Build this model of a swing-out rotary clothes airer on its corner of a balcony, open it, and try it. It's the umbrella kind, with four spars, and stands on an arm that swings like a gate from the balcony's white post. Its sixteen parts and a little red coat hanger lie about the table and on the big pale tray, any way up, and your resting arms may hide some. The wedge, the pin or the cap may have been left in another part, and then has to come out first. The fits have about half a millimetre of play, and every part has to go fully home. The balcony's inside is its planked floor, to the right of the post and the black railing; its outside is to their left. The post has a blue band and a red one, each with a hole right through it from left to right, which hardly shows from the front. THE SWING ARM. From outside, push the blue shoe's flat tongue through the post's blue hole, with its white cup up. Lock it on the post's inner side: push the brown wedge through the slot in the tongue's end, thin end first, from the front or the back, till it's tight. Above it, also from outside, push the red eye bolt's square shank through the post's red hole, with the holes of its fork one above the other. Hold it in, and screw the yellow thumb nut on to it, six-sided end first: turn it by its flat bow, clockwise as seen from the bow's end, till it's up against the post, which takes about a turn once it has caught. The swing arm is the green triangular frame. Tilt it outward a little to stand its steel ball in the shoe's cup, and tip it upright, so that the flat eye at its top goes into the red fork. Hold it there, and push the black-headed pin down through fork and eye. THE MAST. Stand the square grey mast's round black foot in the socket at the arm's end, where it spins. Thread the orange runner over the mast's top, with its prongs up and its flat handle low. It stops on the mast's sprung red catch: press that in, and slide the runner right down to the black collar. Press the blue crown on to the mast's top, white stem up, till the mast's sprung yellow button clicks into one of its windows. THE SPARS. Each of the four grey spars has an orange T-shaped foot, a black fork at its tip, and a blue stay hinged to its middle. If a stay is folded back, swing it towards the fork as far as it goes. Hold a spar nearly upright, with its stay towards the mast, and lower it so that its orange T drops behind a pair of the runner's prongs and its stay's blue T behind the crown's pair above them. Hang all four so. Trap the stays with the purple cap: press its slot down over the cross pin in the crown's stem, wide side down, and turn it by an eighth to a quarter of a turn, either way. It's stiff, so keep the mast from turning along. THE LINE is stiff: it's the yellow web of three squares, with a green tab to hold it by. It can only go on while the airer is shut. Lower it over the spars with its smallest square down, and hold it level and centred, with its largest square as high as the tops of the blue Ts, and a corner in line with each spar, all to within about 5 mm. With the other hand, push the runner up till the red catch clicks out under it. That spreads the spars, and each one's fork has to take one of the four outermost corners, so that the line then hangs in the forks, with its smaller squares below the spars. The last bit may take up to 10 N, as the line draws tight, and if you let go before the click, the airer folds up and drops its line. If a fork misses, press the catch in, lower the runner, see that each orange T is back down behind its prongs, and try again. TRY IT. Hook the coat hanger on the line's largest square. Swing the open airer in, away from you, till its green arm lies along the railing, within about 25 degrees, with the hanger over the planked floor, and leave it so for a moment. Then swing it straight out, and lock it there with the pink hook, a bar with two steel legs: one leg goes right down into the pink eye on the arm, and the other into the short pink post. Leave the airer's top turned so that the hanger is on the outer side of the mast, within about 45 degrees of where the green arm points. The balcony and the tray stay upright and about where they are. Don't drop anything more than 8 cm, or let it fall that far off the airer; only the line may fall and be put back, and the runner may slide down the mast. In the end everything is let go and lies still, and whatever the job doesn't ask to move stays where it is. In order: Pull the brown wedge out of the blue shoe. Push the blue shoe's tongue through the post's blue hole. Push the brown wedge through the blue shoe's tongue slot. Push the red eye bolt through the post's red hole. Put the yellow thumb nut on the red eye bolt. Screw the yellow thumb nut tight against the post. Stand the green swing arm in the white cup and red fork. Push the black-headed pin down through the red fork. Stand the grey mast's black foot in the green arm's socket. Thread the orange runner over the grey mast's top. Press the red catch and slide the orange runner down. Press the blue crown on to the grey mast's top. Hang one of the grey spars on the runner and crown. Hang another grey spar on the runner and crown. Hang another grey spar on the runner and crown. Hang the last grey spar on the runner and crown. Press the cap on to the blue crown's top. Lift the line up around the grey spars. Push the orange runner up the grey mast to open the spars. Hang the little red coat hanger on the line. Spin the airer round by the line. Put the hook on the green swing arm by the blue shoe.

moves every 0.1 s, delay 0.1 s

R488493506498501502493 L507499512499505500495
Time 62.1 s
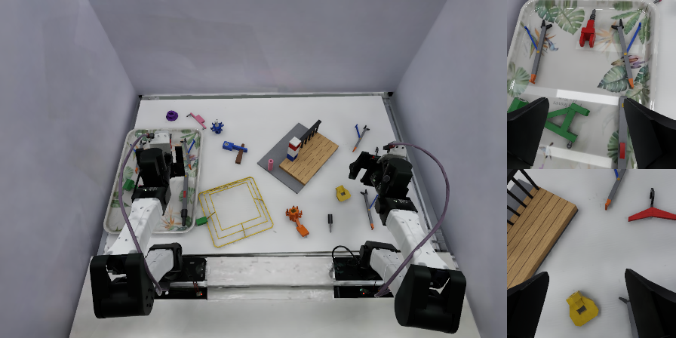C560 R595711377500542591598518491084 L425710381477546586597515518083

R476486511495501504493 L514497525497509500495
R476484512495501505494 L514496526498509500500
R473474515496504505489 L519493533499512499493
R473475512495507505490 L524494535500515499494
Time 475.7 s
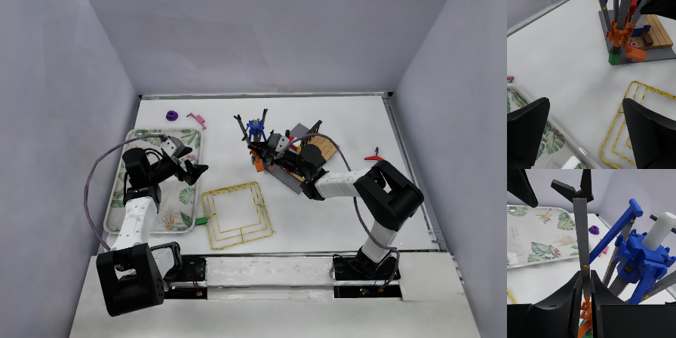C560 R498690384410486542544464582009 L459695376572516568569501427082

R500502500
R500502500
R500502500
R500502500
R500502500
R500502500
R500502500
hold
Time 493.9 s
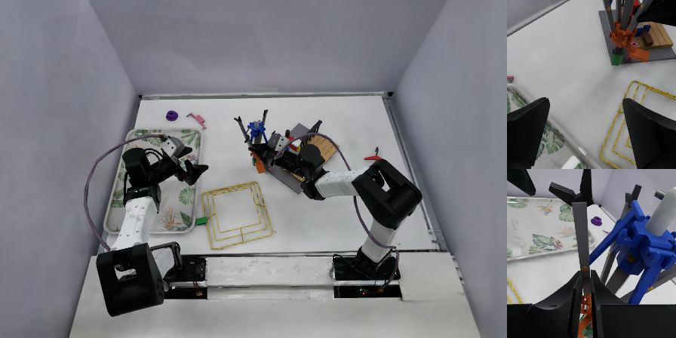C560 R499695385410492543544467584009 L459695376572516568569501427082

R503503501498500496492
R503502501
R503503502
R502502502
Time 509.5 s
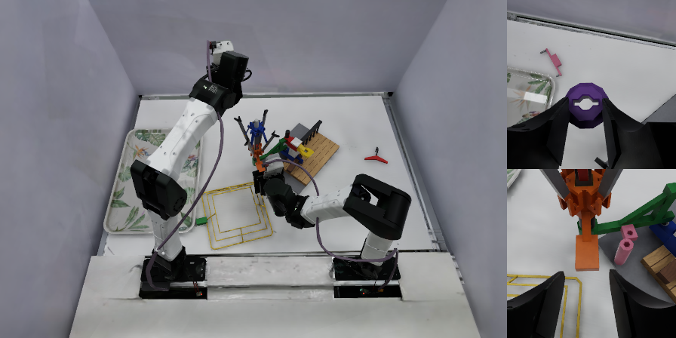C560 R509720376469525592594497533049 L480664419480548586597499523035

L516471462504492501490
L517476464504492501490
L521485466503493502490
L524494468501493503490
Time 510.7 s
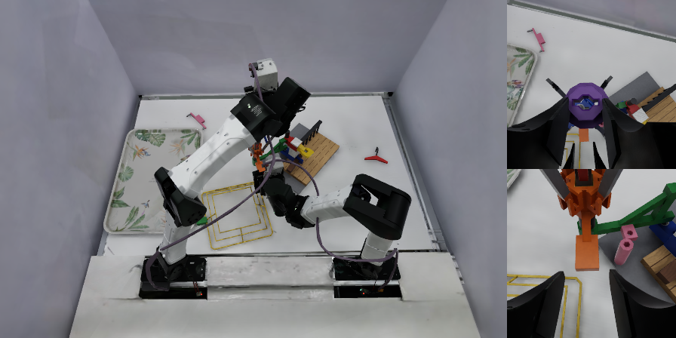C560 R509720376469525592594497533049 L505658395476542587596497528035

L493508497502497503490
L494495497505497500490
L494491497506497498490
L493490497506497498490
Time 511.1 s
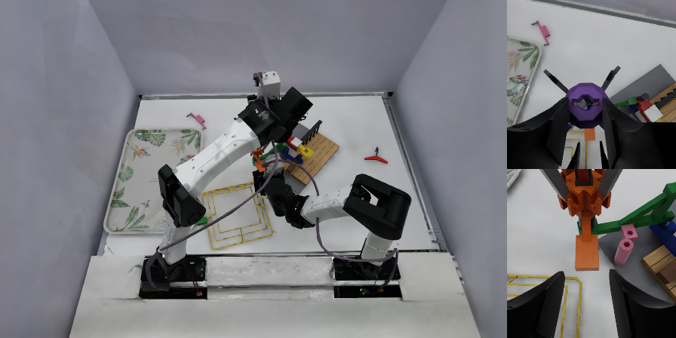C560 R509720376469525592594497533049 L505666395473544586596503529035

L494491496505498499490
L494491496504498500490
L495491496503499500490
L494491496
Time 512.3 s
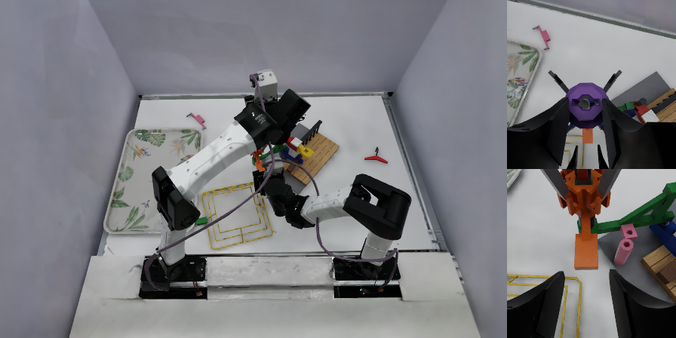C560 R509720376469525592594497533049 L503664395472540587595499531035

hold
hold
hold
hold
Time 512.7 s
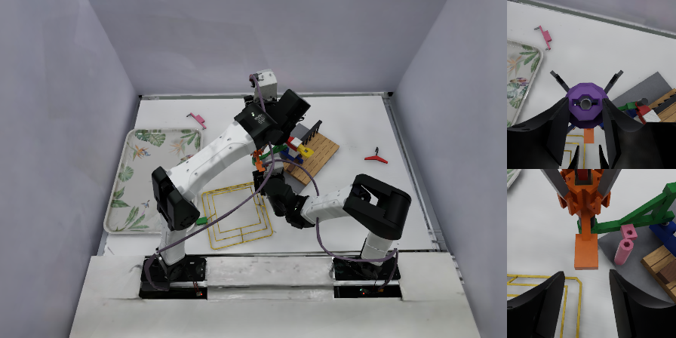C560 R509720376469525592594497533049 L503664394472540587595500531035

hold
hold
hold
hold
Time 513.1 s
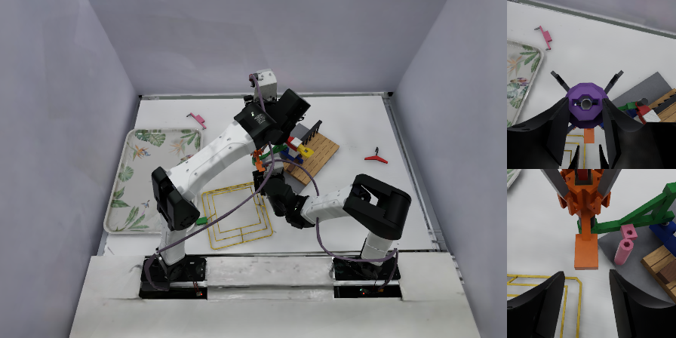C560 R509720376469525592594497533049 L503663394472540587595499531035

L501502501
L501502501
L499504502
L497506503
L497506503
L497507503
L498505503
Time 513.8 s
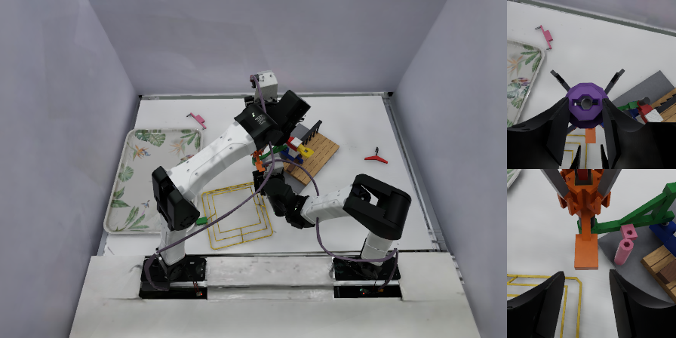C560 R509720376469525592594497533049 L503665394472540587595501530035

L498503503
L498501502
L498499502
L498499502
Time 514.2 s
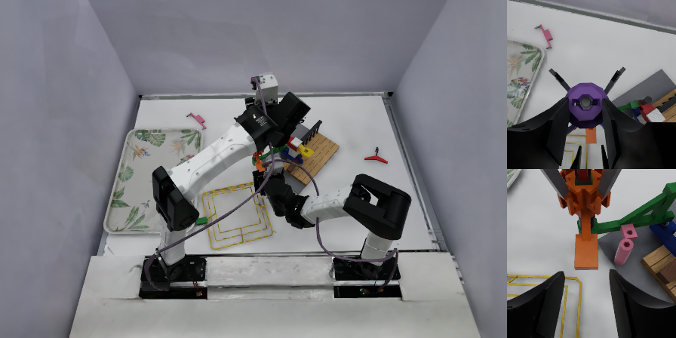C560 R509720376469525592594497533049 L503666394472540587595502530035

L498499502
L498500502
hold
hold
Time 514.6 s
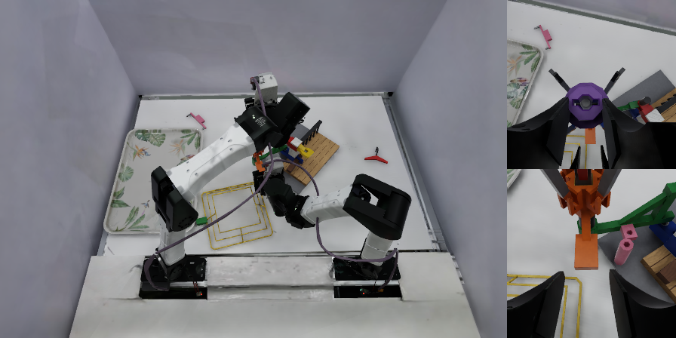C560 R509720376469525592594497533049 L503666394472540587595501530035

hold
hold
hold
hold
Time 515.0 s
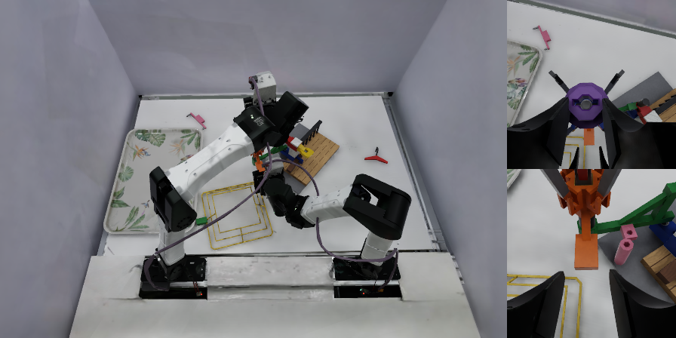C560 R509720376469525592594497533049 L503666395472540587595499530035

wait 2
L499501500
L499502500
L499503500
L499502500
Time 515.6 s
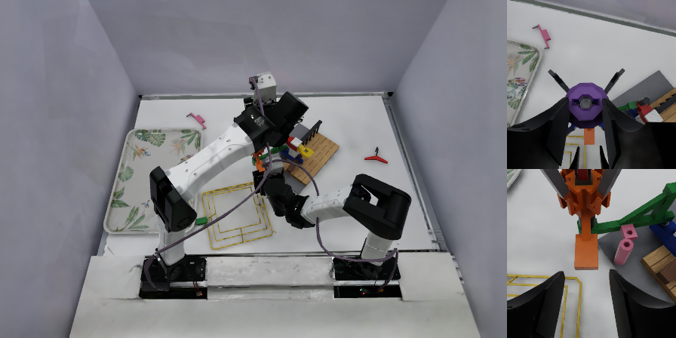C560 R509720376469525592594497533049 L503667395473540587595500530035

L500502501
L500502501
L500503500
L500504500
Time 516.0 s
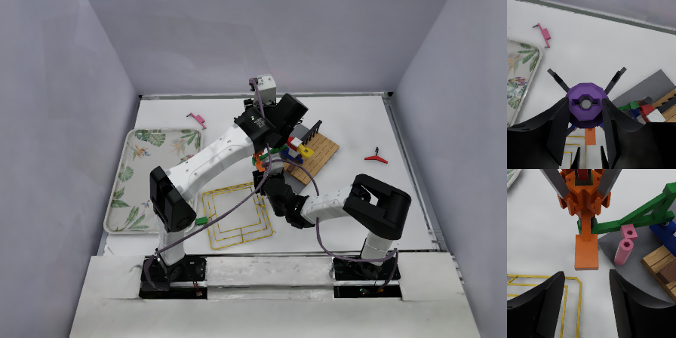C560 R509720376469525592594497533049 L502668395472541587595500530035

L501504500
L501503501
hold
hold
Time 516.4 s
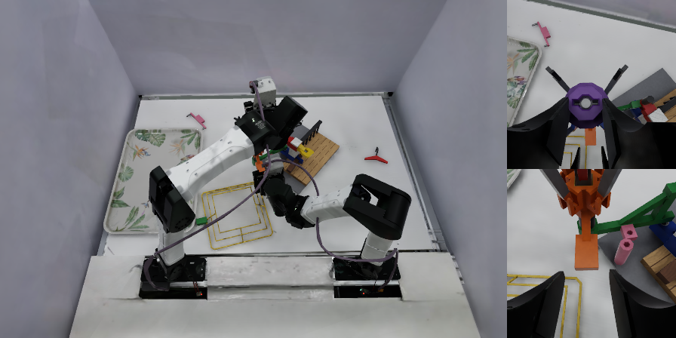C560 R509720376469525592594497533049 L502670395472541587595501530035

L500498500
L500498500
hold
hold
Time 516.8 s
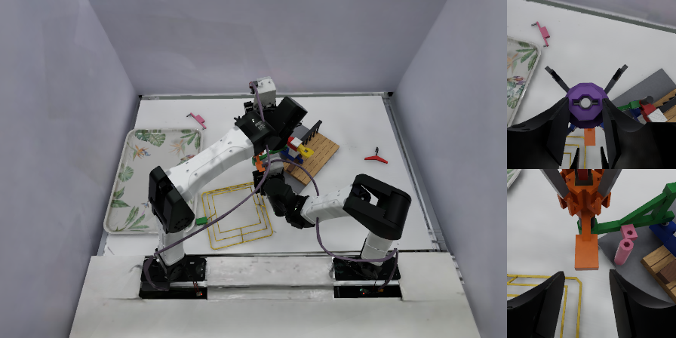C560 R509720376469525592594497533049 L503670395473540587595500530035

hold
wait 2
L500505500
L501508501499499501490
L501509501
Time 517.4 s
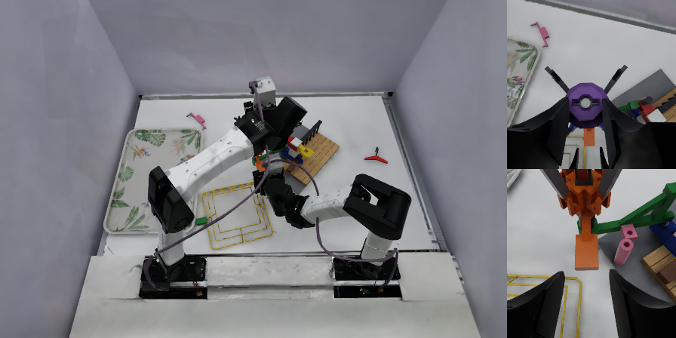C560 R509720376469525592594497533049 L503670395473540587595500530035

L502509501
L502512501499499502490
L502513501
L502513501498500502490
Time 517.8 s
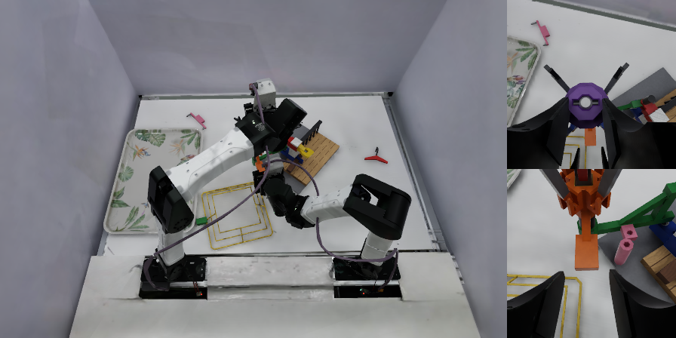C560 R509720376469525592594497533049 L503672395472541587595500530035

L502515500497500502490
L501515499497500502490
L501515499497500503490
L501515499496500503490
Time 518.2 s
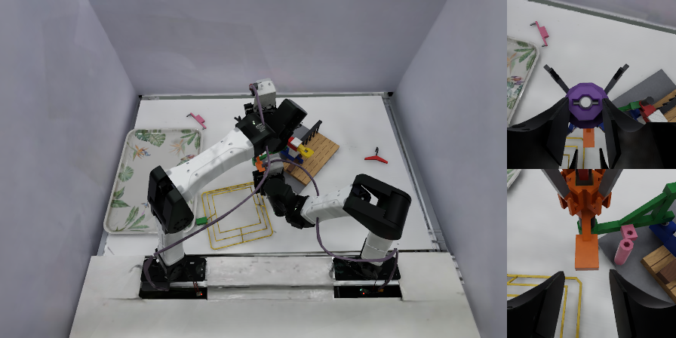C560 R509720376469525592594497533049 L503672395472540587595499530035

L501515499496500503490
L501514499496500503490
L501514499496500503490
L501514499496500503490
L501514499496501503490
L501514499496501503490
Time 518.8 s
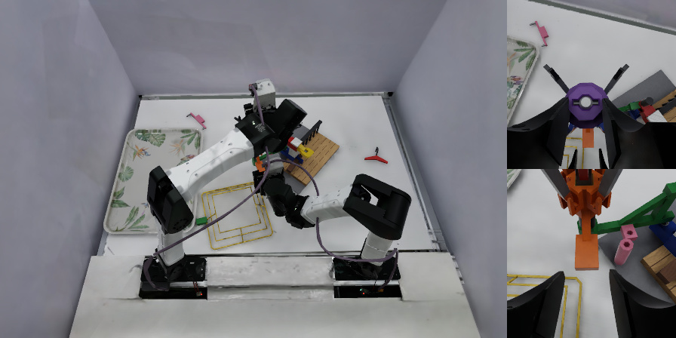C560 R509720376469525592594497533049 L503672395472540588595499531035

L501514499496501503490
L501513499496501503490
L501513499496501503490
L501512499496501503490
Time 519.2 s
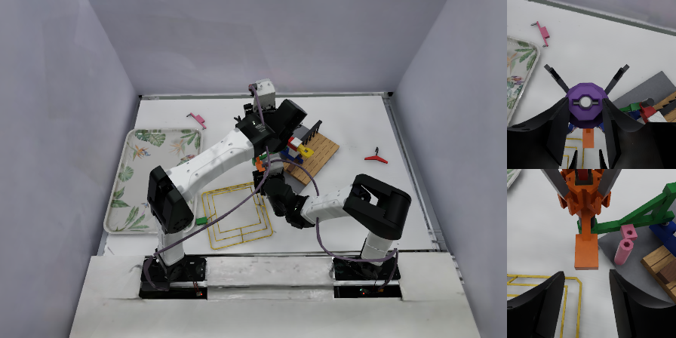C560 R509720376469525592594497533049 L502672395471539587595499532035

L502511499497501502490
L501503499
L501503499
L501503499
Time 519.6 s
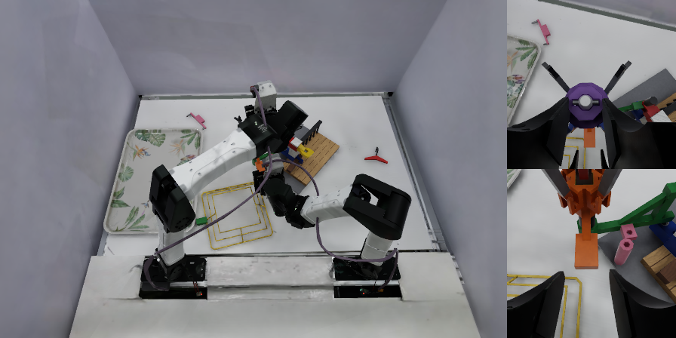C560 R509720376469525592594497533049 L503674395471540587595501532035

L501503499
L501503499
L501503499
L501503499
L501503499
L501503498
L501503499
R498500504 L501503499
R496501508 L501503499
R495501512 L501503499
R493502515 L501503499
R491502515 L501503499
R490502513 L501503499
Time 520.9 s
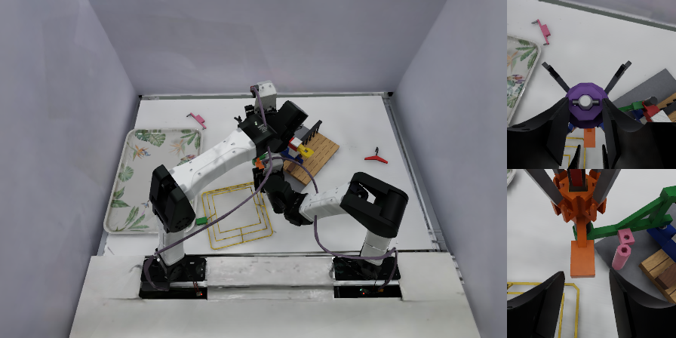C560 R509721379471525592595497530049 L503674395471540587595501532035

R489502511 L501503499
R491501507 L501503499
R491501507 L501503499
R492501508 L501503499
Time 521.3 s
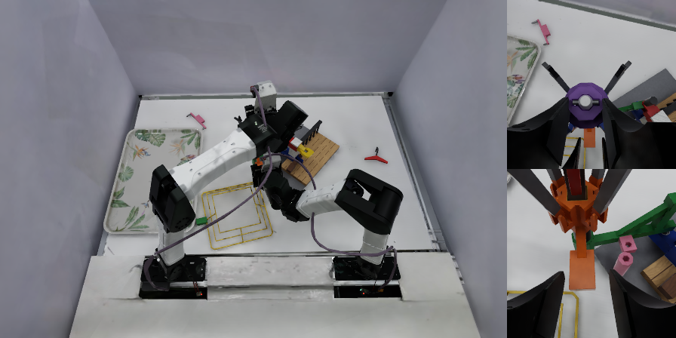C560 R508722382472526592595497530049 L503674395471540587595501532035

R491502510 L501503499
R492503510 L501503499
R492501507 L501503499
R492498504 L501503499
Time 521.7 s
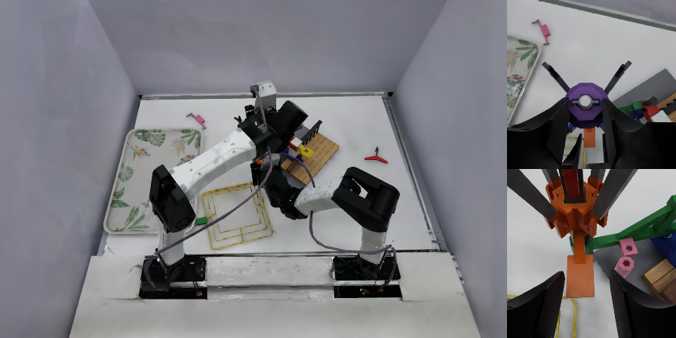C560 R508724384472527592595496530049 L503674395471540587595501532035

R491496502501498502500 L501503499
R491495502501498502500 L501503499
R491495502501498502500 L501503499
R494497502 L501503499
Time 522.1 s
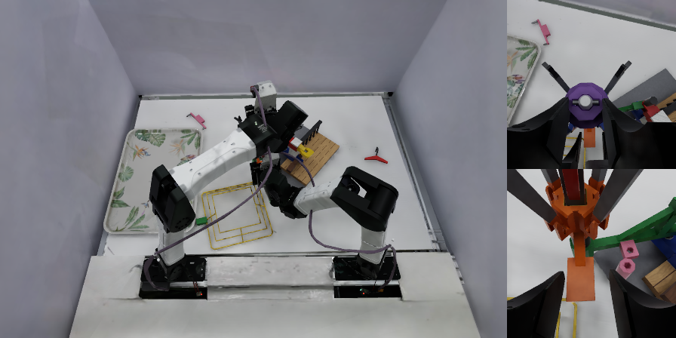C560 R507723385472526592595496531049 L503674395471540587595501532035

R496500500 L501503499
R498500500 L501503499
L501503499
L501503499
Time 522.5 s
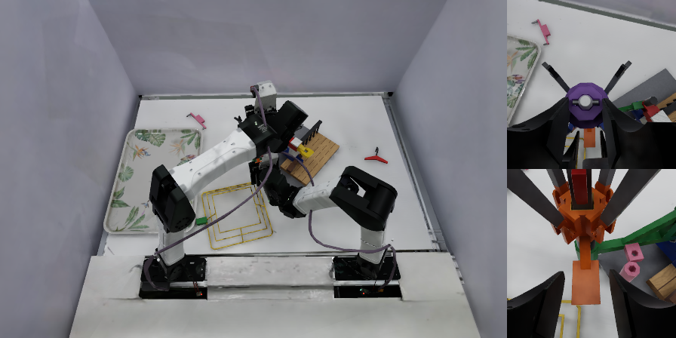C560 R506723385470526592595497532049 L503674395471540587595501532035

L501503499
L501503499
L501503499
R500499500500500500460 L501503499
R500499500500500500460 L501503499
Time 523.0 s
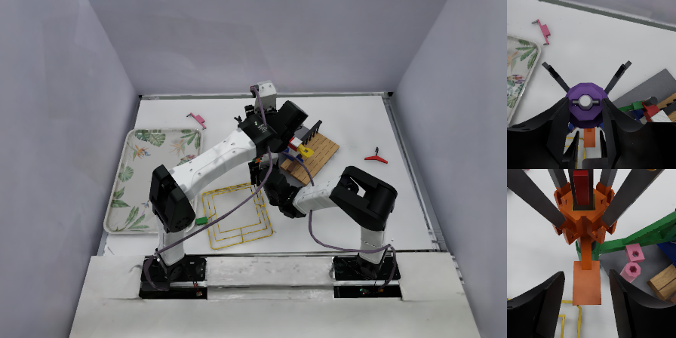C560 R506723385470526592595497532044 L503674395471540587595501532035

R500499500501500500461 L501503499
R500499500500500501474 L501503499
R500499500500500501474 L501503499
R500499500500500501474 L501503499
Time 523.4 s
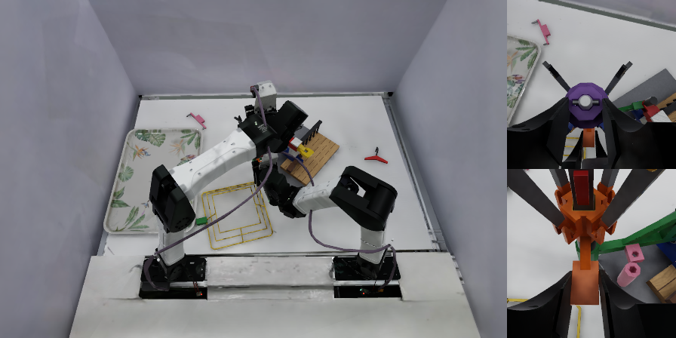C560 R506723385470526592595496532027 L503674395471540587595501532035

L501503499
L501503499
L501503499
L501503499
L501503499
L501503499
L501503499
L501503499
L501503499
L501503499
L501503499
L501503499
L501503499
L500500498499508500490
L499496498500516500490
L500493497500523499490
L502491498500527500490
L505491499500529502490
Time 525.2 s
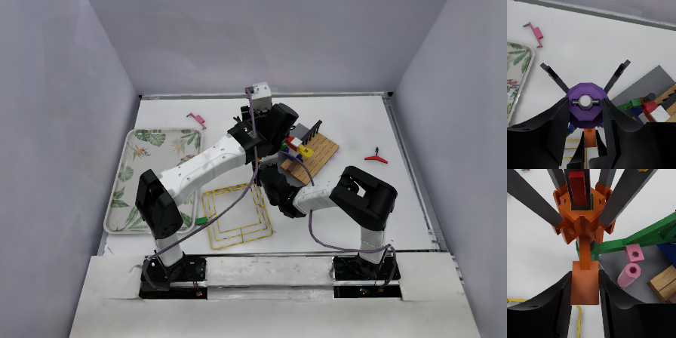C560 R506723385469526592594496533026 L501674395481540590598497522035

L506491499501530503490
L507491498501531503490
L507491497502531503490
L507493497502531503490
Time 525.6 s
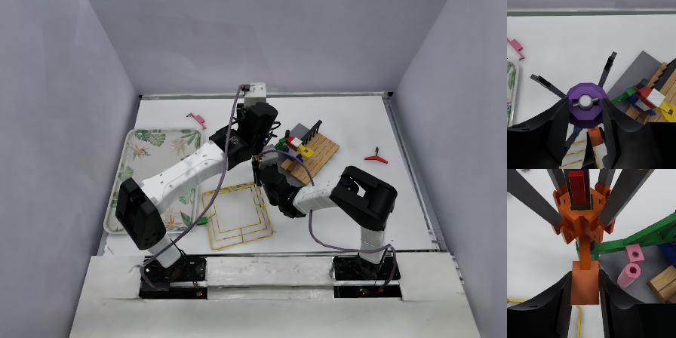C560 R506723385469526592595497532026 L502674396504540591600498497035

L508496497501531503490
L508499497501530504490
L508501497501530504490
L508502495501530504490
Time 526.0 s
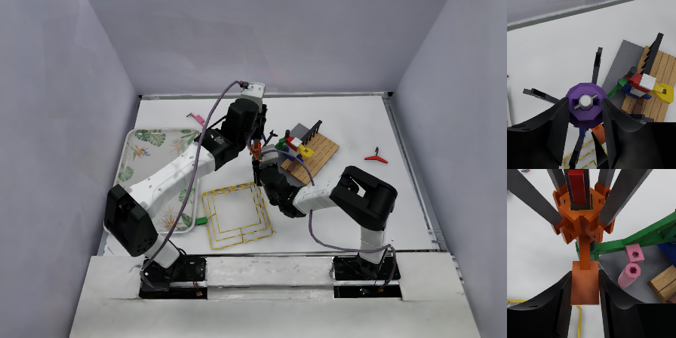C560 R506723385470526592595498532026 L503674396527540587596498471035

L507503495500530503490
L506503494500530503490
L505503493501530503490
L505503492501529503490
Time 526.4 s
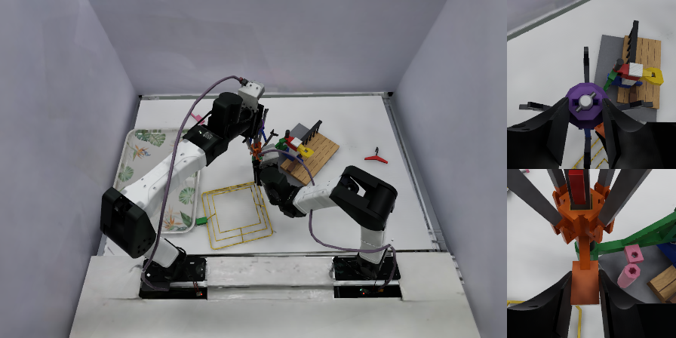C560 R506723386470526592595498532026 L504674397549540577585498447035

L505503492501529503490
L505504493501522503490
L504503493501514503490
L503503494500508504490
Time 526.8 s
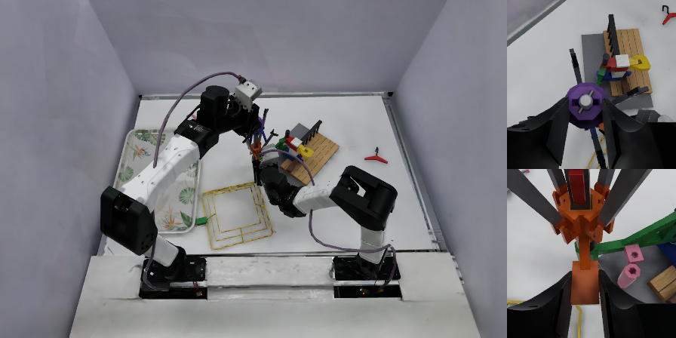C560 R506723386470526592595498532026 L505674396566539564570499428035

L501504496500503504490
L500503497500502503490
L500503497500501503490
L500503497499501503490
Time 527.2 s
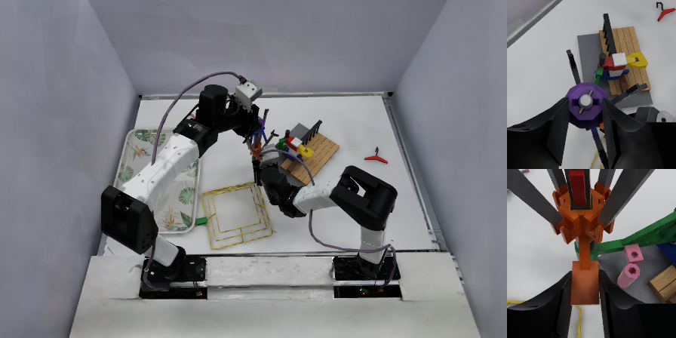C560 R506723386470526592595498532026 L505674396569539561567500426035

L499503497
L499502498
L500502498
L500502499
